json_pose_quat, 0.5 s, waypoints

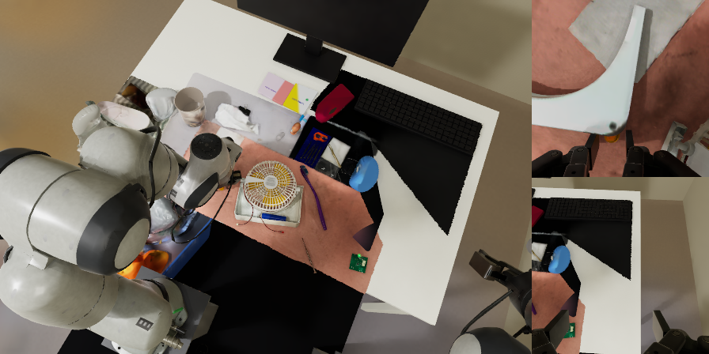R 353 -367 406, 52 -2 -86, -1 -100 2, 88. L 386 283 23, 5 3 -100, 58 -82 0, 32. Camera 115 20 1102, 31 13 -94, 38 -92 0
{"right": {"position": [0.353, -0.367, 0.406], "rotation": [0.012, 0.963, -0.002, 0.268], "gripper": 0.088}, "left": {"position": [0.386, 0.283, 0.023], "rotation": [0.009, -0.953, -0.302, -0.029], "gripper": 0.032}}

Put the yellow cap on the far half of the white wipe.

{"left": {"position": [0.383, 0.282, 0.010], "rotation": [0.008, -0.954, -0.300, -0.023]}}
